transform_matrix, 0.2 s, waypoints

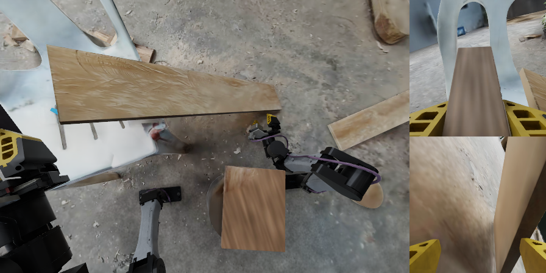R 322 -178 67, 97 4 -22, 21 -48 85, 69. L 229 433 563, 93 37 3, 37 -90 -22, 39. Camera 192 152 778, 10 -6 -99, -9 -99 5
right matrix: 0.073 0.212 0.975 0.322 0.874 -0.484 0.040 -0.178 0.480 0.849 -0.220 0.067; gripper: 0.069
left matrix: 0.052 0.371 0.927 0.229 -0.217 -0.902 0.373 0.433 0.975 -0.220 0.034 0.563; gripper: 0.039

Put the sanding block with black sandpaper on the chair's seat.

right matrix: 0.065 0.167 0.984 0.322 0.863 -0.505 0.028 -0.180 0.501 0.847 -0.176 0.078
left matrix: 0.211 0.541 0.814 0.212 0.075 -0.840 0.538 0.488 0.975 -0.052 -0.217 0.500; gripper: 0.027
